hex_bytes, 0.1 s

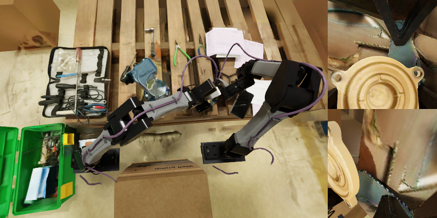R 304 707 232, -59 76 -28, 69 66 31, 0. L 232 688 228, 53 81 24, 41 0 -91, 69. Camera 722, 4 97 24, 100 -4 0

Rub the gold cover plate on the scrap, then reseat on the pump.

8037FD7FD800800800FFF80080080080080080061E
